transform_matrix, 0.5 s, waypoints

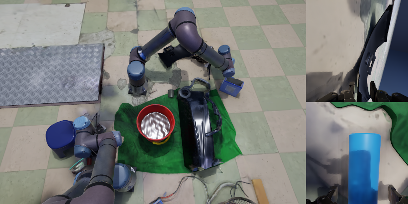R -173 -173 30, 10 -21 -97, 79 -58 20, 87. L 416 631 50, -81 47 -36, -42 -3 91, 30. Camera 179 -367 1136, -4 45 -89, 100 9 0
right matrix: 0.612 0.785 0.096 -0.173 0.783 -0.585 -0.210 -0.173 -0.108 0.204 -0.973 0.030; gripper: 0.087
left matrix: -0.416 -0.419 -0.807 0.416 -0.882 -0.030 0.470 0.631 -0.222 0.907 -0.357 0.050; gripper: 0.030

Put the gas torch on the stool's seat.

right matrix: 0.618 0.780 0.100 -0.172 0.779 -0.590 -0.210 -0.173 -0.105 0.208 -0.973 0.027; gripper: 0.021
left matrix: -0.416 -0.419 -0.807 0.419 -0.882 -0.031 0.470 0.629 -0.222 0.908 -0.357 0.051
